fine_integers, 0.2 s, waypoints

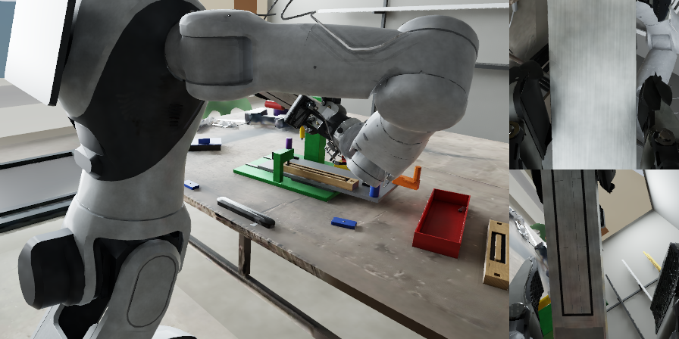R 340 -131 280, 15 93 34, 38 -38 85, 80. L 339 -12 300, -18 -90 -39, 25 -43 87, 60. Camera -370 -711 445, 64 68 -36, 73 -68 0
33983,-13136,27978,-5038,-15996,-23784,7987,33901,-1249,30014,19863,1340,-3489,5985

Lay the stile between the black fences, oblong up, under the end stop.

33982,-13136,27977,-5038,-15996,-23783,8002,34658,-2001,32618,19282,2749,-4193,1895
